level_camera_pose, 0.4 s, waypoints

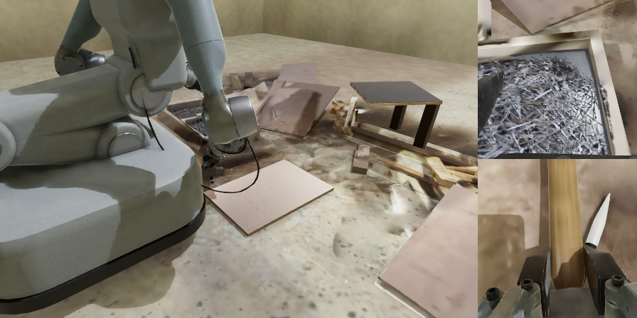R -137 659 1071, -38 81 45, 80 4 60, 25. L -67 459 1350, 68 61 41, 50 3 -87, 101. Camera 685, 0 50 87, 100 0 0
R466665518462581545580504560025 L483615587568561541550503413101

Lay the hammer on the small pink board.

R471653510462581545580504560000
